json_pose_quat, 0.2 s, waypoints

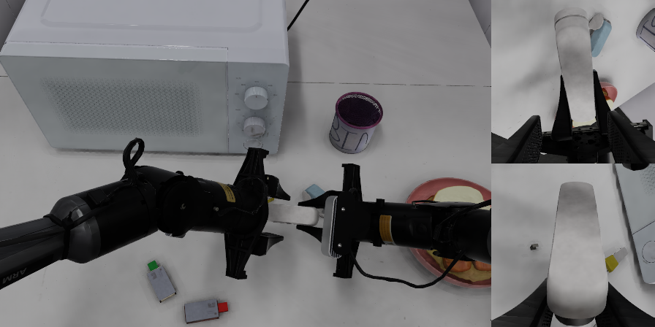R 312 -102 109, 38 69 -62, 89 -9 45, 29. L 277 -46 174, 30 -59 -75, 86 -16 48, 49. Camera 5 6 708, 56 -1 -83, 1 -100 2
{"right": {"position": [0.312, -0.102, 0.109], "rotation": [0.100, -0.604, -0.666, -0.427], "gripper": 0.029}, "left": {"position": [0.277, -0.046, 0.174], "rotation": [0.352, 0.760, 0.543, -0.052], "gripper": 0.049}}

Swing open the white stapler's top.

{"right": {"position": [0.312, -0.102, 0.108], "rotation": [0.099, -0.604, -0.666, -0.426], "gripper": 0.015}, "left": {"position": [0.282, -0.056, 0.174], "rotation": [0.361, 0.732, 0.575, -0.062]}}
